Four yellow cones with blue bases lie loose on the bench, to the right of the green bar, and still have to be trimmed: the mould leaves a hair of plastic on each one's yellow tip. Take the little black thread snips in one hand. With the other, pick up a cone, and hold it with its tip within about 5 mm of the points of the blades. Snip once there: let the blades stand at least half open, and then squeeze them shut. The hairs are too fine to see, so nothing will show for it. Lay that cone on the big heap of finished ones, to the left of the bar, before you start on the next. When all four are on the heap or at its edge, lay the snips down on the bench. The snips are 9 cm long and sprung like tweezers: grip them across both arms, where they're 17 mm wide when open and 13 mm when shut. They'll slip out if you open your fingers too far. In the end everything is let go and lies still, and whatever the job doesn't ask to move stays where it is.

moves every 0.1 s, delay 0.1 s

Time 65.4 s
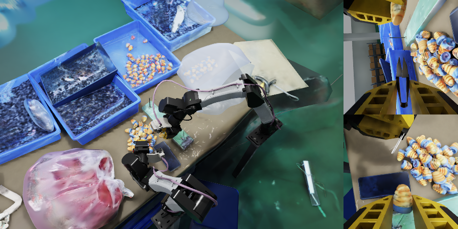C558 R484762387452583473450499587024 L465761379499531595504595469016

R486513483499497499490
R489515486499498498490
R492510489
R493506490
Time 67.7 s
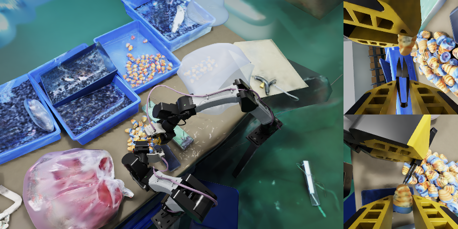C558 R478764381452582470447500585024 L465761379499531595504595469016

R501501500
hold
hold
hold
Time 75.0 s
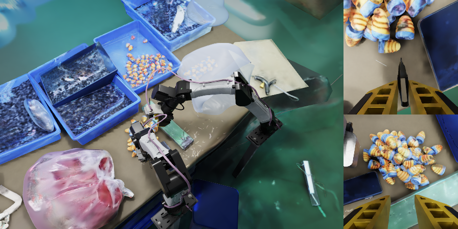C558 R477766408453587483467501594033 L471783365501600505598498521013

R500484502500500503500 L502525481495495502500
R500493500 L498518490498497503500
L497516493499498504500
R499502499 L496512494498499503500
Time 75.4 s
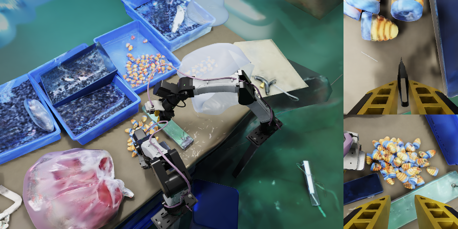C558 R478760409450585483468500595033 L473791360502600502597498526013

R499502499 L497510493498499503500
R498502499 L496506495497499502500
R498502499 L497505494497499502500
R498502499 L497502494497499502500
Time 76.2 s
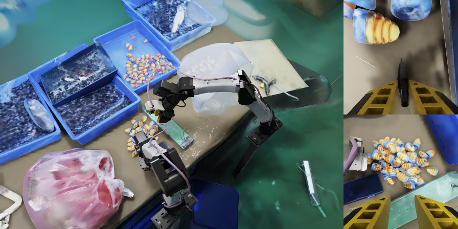C558 R477760409450585483468500595033 L473794360500600503597499526013

R499504499 L499500494497499500500
R499504499 L500500495
R499504499 L501500496
R500504500 L501500498
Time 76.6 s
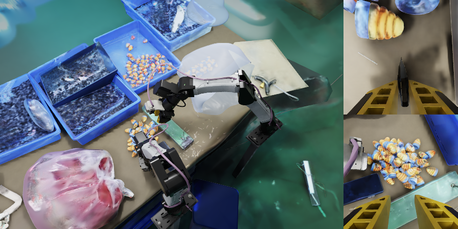C558 R477759409450585483468500595033 L472794359499600501596501527013

R500504500
R500504500
R500503500
R500502500
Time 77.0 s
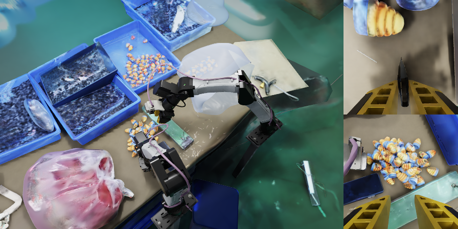C558 R477760409450585483467500595033 L472794358500600500596500527013

hold
hold
hold
L499500501500500500514
L500500500500500500514
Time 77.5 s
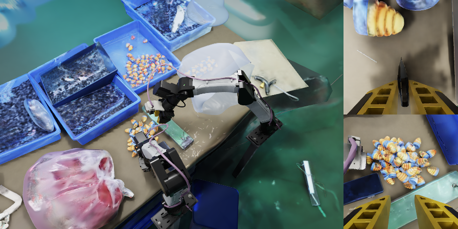C558 R477760409451585483467500595033 L472794358500600500596500527015

L499500501500500500508
L499499501
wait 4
L500493501
L500487501
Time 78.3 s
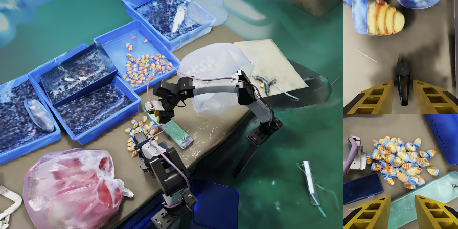C558 R477760409451585483467500595033 L473795358500600499596500527026

L501471499
L502458497
L504453493
L507456488
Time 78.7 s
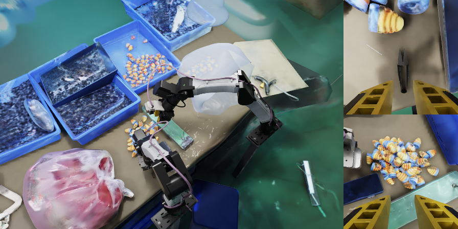C558 R477760409451585483467500595033 L472787359499600500596501527026

L510468484
L510476484497501499500
L507484488
L505488492
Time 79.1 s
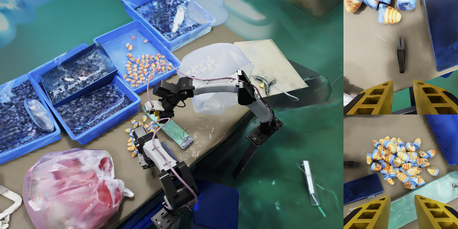C558 R477760409451585483467500595033 L474778356499600501596501527026

L503492497
L501493499
L500494501
L499494502
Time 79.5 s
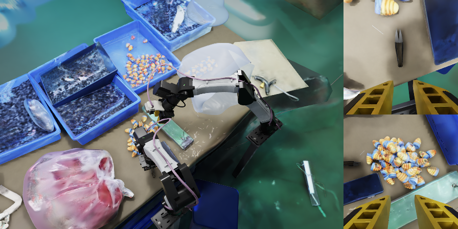C558 R477760409451585483467500595033 L475776353501600498596500527026

L499494503503500502500
L499494503503500502500
L499495503
L499497502
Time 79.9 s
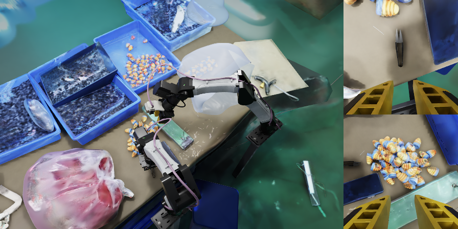C558 R477760409451585483467500595033 L475775354500600499596500527026

hold
hold
hold
hold
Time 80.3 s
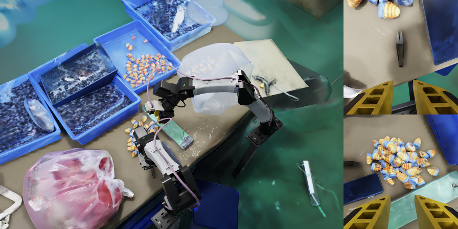C558 R477760409451585483467500595033 L475774354499600500596501527026

hold
hold
hold
hold
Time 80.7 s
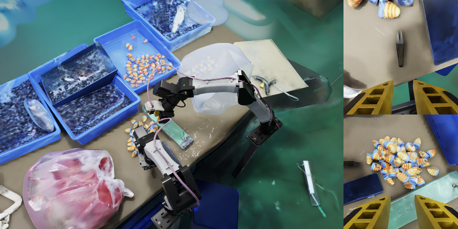C558 R477760409451585483467500595033 L475774354499600500596501527026

hold
hold
hold
hold
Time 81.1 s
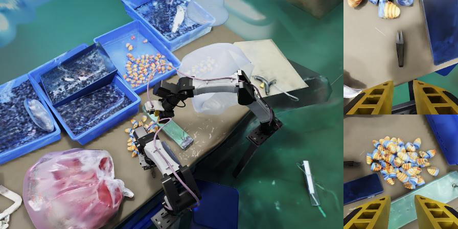C558 R477760409451585483467500595033 L475774354499600500596501527026

done
